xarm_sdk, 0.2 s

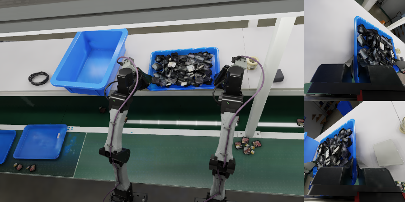R 482 -235 450, 93 20 -30, 2 -86 -52, 8. L 484 87 446, 91 -25 -33, -3 -84 54, 9. Camera -248 -185 1340, 54 22 -81, 12 -98 -18
right.set_servo_cartesian([482.1, -234.6, 450.4, -119.9, -53.5, -53.1])
right.set_gripper_position(82)
left.set_servo_cartesian([484.2, 87.3, 446.1, 121.7, -50.8, 49.1])
left.set_gripper_position(91)

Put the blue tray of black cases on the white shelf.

right.set_servo_cartesian([496.6, -232.6, 448.2, -118.5, -53.8, -53.1])
right.set_gripper_position(0)
left.set_servo_cartesian([502.9, 89.7, 451.5, 118.8, -54.3, 53.0])
left.set_gripper_position(0)
